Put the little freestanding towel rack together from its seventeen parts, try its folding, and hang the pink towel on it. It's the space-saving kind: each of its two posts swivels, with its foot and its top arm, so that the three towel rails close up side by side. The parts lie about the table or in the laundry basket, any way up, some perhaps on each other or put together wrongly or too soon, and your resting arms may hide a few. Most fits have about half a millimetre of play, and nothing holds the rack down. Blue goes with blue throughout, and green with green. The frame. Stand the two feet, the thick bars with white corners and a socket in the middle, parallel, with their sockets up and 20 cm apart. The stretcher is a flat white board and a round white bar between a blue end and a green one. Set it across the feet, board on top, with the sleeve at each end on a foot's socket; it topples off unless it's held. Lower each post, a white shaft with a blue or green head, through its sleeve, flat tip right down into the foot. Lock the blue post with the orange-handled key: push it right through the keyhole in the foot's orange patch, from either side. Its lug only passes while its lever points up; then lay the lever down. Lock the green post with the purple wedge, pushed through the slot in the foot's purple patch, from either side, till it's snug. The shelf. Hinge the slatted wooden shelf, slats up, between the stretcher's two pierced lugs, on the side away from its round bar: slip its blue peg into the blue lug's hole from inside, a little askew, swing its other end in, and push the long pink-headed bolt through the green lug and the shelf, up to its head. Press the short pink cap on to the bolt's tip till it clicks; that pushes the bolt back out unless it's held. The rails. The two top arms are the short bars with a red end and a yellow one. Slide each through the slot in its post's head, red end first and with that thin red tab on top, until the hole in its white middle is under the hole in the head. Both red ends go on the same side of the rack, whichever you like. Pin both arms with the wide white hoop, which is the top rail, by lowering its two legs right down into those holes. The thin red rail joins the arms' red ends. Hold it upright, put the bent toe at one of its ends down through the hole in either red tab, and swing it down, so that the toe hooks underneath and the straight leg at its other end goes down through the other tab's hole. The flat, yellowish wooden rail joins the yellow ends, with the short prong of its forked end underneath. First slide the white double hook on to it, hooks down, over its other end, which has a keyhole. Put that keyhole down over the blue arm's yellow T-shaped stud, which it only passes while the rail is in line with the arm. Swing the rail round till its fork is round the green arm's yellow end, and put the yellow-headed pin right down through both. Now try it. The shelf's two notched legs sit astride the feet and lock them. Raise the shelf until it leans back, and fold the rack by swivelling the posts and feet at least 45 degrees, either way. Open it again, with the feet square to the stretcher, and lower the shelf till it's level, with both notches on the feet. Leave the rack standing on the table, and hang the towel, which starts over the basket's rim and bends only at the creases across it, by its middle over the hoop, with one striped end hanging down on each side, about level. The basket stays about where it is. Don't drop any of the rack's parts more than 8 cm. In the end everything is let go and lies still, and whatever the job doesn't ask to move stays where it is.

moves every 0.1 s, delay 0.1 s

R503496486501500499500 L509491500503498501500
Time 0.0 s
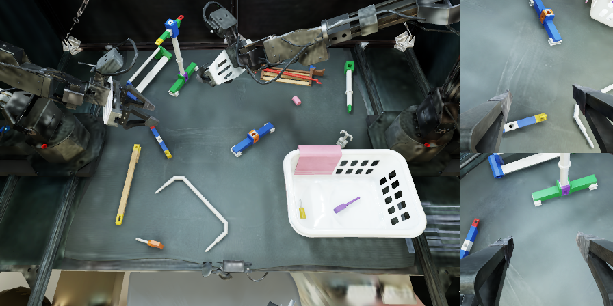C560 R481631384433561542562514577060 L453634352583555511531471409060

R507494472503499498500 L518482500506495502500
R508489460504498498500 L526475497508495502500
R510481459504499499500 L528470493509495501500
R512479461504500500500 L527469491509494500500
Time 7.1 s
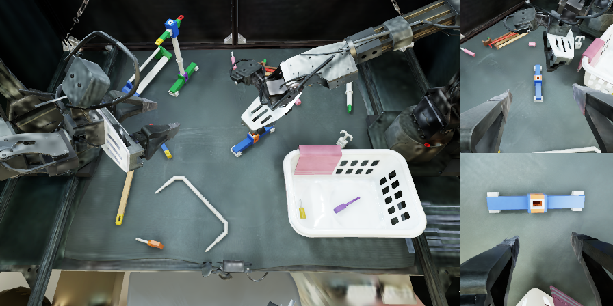C560 R518646350486596523577496564049 L471595322571536561566497425060

R493497502498501502500
R494495501
R494495501
R495496501
R494495501
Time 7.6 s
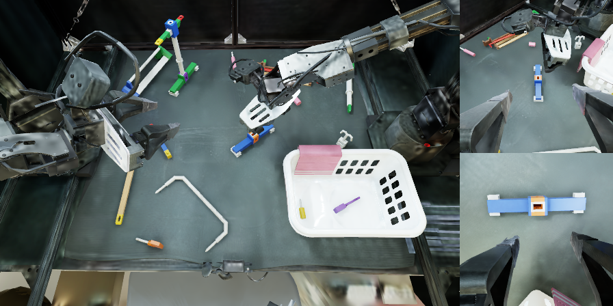C560 R517646351486597522577497563049 L471595322571536561566497425060

R496497501
R497498500
R498498500
hold
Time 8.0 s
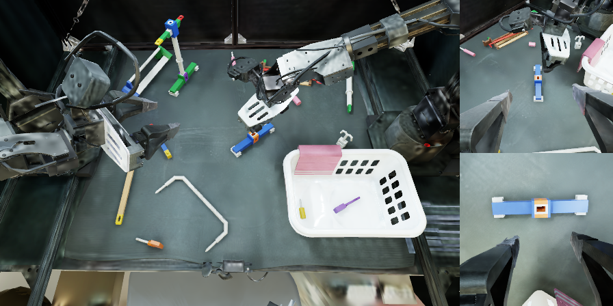C560 R516645351484597521578499563049 L471595322571536561566497425060

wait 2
R497506505493500495500
R494512509487500491500
R494518513484502488500
R494521512484502487500
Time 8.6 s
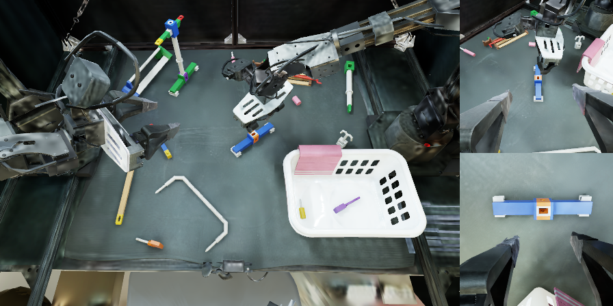C560 R514648353491599511577500564049 L471595322571536561566497425060

R496523505489501492500
R499522500495501496500
R500520497
R501518496
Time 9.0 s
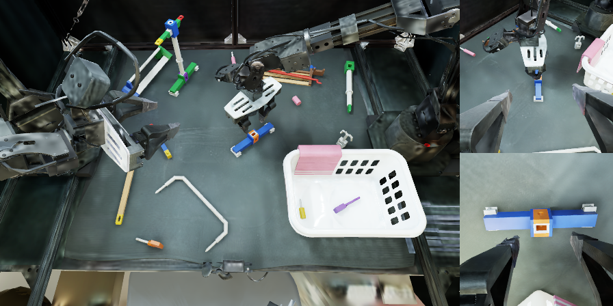C560 R513655356500600501578500563049 L471595322571536561566497425060

R503516497
R504511496
R505510496
R506511497
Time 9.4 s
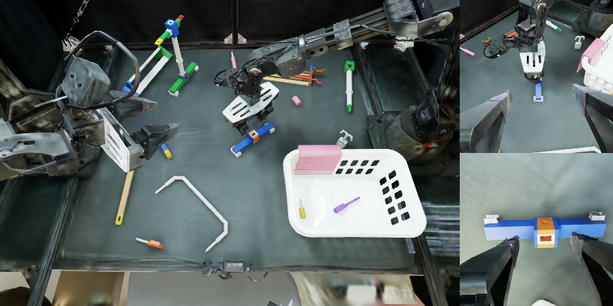C560 R512659356499600501578501563049 L471595322571536561566497425060

R506512497
R505512496
R505511497
R505509496
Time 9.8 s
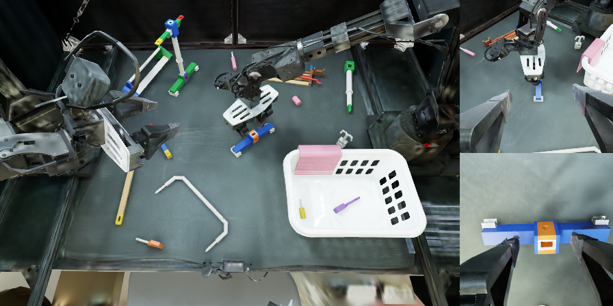C560 R511661356499600501578501563049 L471595322571536561566497425060

R506506496
R506504496
R506504496
R505503496
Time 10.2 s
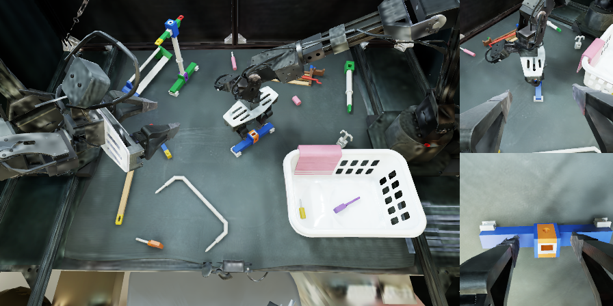C560 R512663356499600500578500563049 L471595322571536561566497425060

R506503497
R505503497
R503501497
R501500498
hold
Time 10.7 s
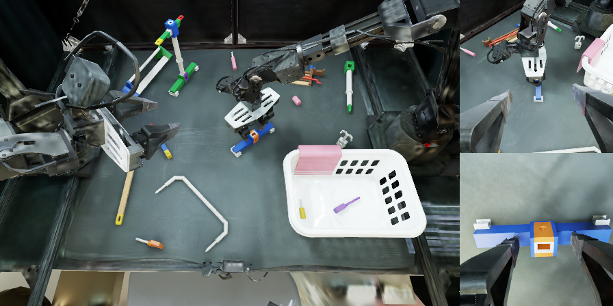C560 R513663355500600500578500563049 L471595322571536561566497425060

hold
hold
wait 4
R500499499500500501460
R500500499500500501460
